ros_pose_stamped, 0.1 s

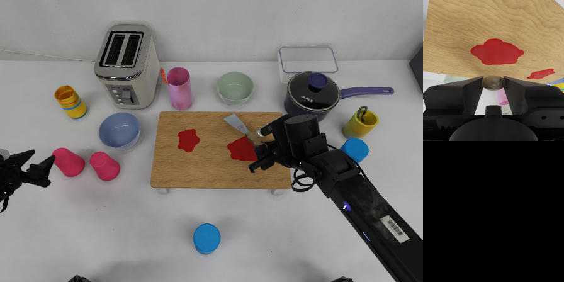R 360 -134 164, 54 40 -74, -53 84 7, 28. L 318 422 197, 84 -23 -49, 26 97 -1, 55. Camera 43 -12 789, 47 1 -88, 1 -100 -1
right_pose: {position: {x: 0.3597, y: -0.1343, z: 0.1639}, orientation: {x: -0.247, y: 0.900, z: 0.130, w: 0.334}}
right_gripper: {position: 0.0278}
left_pose: {position: {x: 0.3178, y: 0.4223, z: 0.1969}, orientation: {x: 0.111, y: 0.857, z: -0.068, w: 0.498}}
left_gripper: {position: 0.0554}

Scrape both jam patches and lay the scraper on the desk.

right_pose: {position: {x: 0.3759, y: -0.1268, z: 0.1602}, orientation: {x: -0.334, y: 0.854, z: 0.174, w: 0.359}}
right_gripper: {position: 0.0000}
left_pose: {position: {x: 0.3178, y: 0.4223, z: 0.1970}, orientation: {x: 0.111, y: 0.857, z: -0.067, w: 0.498}}
left_gripper: {position: 0.0562}
